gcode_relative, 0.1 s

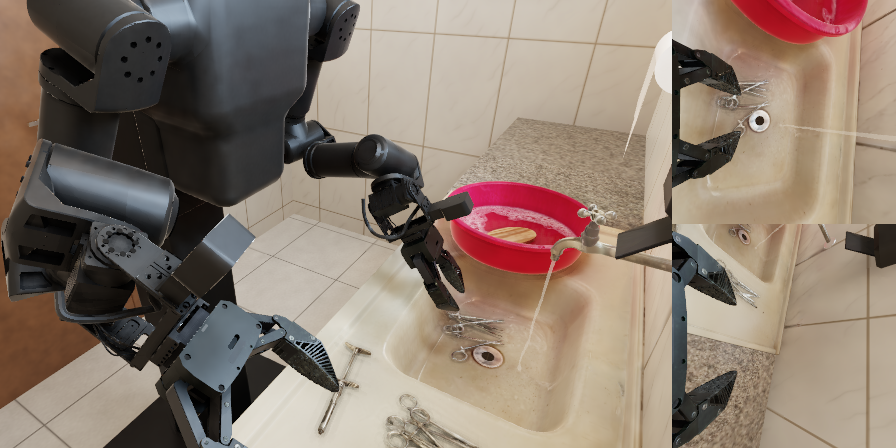R 372 -335 306, 77 22 -60, 25 -97 -2, 95. L 360 175 106, 59 10 -80, 12 -99 -3, 57. Camera 496 -549 675, -44 75 -49, 86 50 0

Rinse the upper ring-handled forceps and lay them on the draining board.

T2 G91 G1 X4.3 Y10.2 Z-4.4 A-0.4 B0.1 C3.0 S57.5
